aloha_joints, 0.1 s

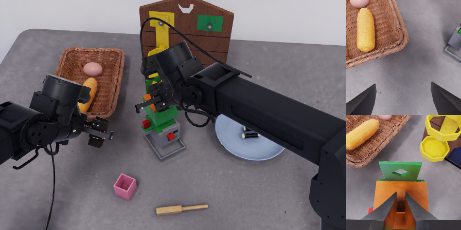R joints 44 109 95 -29 7 6, 398 57 178, 57 41 -71, 58 -82 -1, 9. L joints -23 67 50 -32 -11 -2, 315 219 156, 65 -5 -75, -21 -97 -11, 63. Camera -131 -16 743, 64 5 -77, 9 -100 0
[-0.397, 1.167, 0.869, -0.554, -0.201, -0.034, 0.71, 0.766, 1.905, 1.661, -0.514, 0.123, 0.108, 0.10]

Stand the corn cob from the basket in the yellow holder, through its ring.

[-0.241, 1.485, 1.214, -0.719, -0.106, 0.048, 0.71, 0.767, 1.904, 1.656, -0.510, 0.121, 0.108, 0.00]
